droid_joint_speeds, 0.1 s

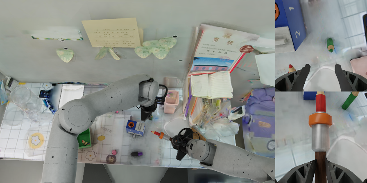R joints 15 -25 -66 -118 48 9 -3, 336 -179 55, 37 43 -83, 91 -34 23, 15. L joints -4 -89 32 -61 132 -25 57, 439 -71 118, -11 -15 -98, 94 -34 -5, 42. Camera 66 -32 1227, 41 2 -91, 4 -100 -1

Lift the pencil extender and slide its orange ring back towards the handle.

[-0.09, 0.17, -0.02, -0.13, -0.10, -0.12, -0.39, 1.00, -0.02, 0.23, -0.13, -0.19, -0.20, -0.06, -0.03, 0.49]
